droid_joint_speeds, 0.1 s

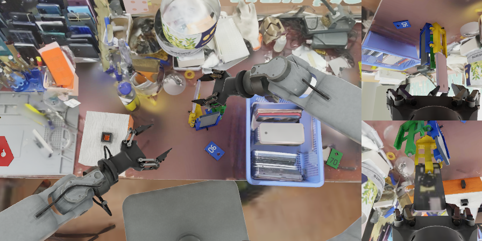R joints 26 25 -71 104 -115 32 26, 500 -96 253, 28 62 -73, -91 41 0, 67. L joints -16 -18 85 -126 122 4 0, 380 31 260, 43 -81 -41, 89 46 1, 87. Camera 177 11 1228, 24 -4 -97, -18 -98 0

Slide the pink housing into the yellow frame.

[0.00, 0.00, 0.00, 0.00, 0.00, 0.00, 0.00, 0.37, -0.11, -0.40, -0.03, 0.50, -0.03, -0.12, -0.65, 0.00]
